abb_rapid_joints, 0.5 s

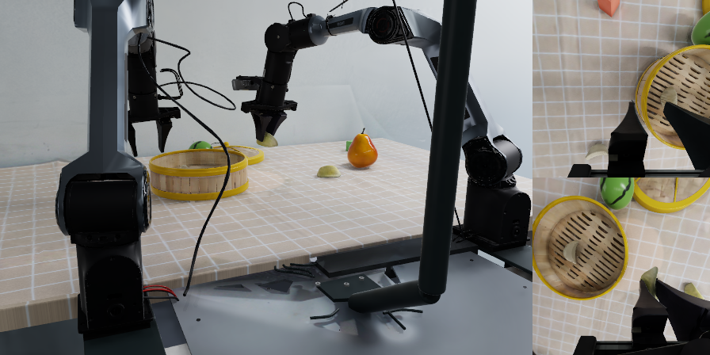R joints 27 123 -110 -1 67 11, 446 -82 109, 22 10 -97, 27 -96 -4, 19. L joints -13 117 -100 0 61 -17, 461 180 98, 24 -6 -97, 4 -100 7, 49. Camera -547 330 293, 89 -37 -25, -39 -92 0
T_ROB_R: MoveAbsJ [26.7,122.9,-110.0,-0.6,66.5,11.1], vmax, fine, tool0;
T_ROB_R: g_MoveTo 18.7;
T_ROB_L: MoveAbsJ [-13.4,116.9,-99.9,-0.5,61.0,-17.1], vmax, fine, tool0;
T_ROB_L: g_MoveTo 49.1;

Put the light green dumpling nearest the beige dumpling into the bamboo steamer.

T_ROB_R: MoveAbsJ [33.9,137.9,-134.0,3.2,67.9,17.4], vmax, fine, tool0;
T_ROB_R: g_MoveTo 0.0;
T_ROB_L: g_MoveTo 50.3;
